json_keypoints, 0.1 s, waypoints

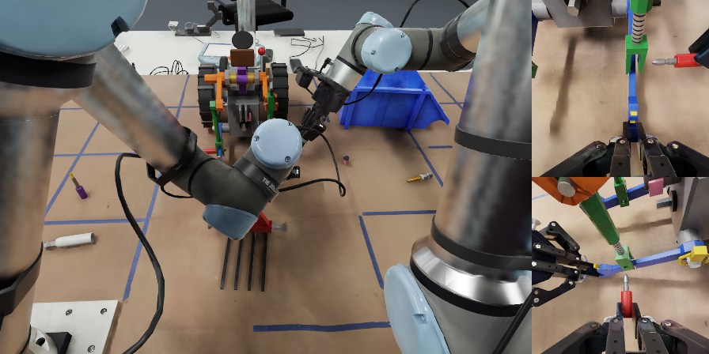R 486 -121 74, -23 51 -83, 96 0 -26, 13. L 413 -45 27, 59 -1 -81, -2 -100 0, 11. Camera -127 -1 562, 71 -5 -70, -5 -100 1
{"right": {"points": [513.2, -182.3, 174.1, 470.1, -121.1, 78.9, 502.2, -121.2, 70.1]}, "left": {"points": [342.6, -44.2, 124.0, 413.0, -60.7, 27.0, 413.7, -30.2, 27.1]}}

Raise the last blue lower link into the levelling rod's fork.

{"right": {"points": [512.9, -181.6, 174.6, 476.5, -120.6, 77.3, 496.0, -120.7, 72.1]}, "left": {"points": [345.9, -48.7, 135.6, 411.5, -59.3, 35.1, 411.5, -38.9, 35.0]}}
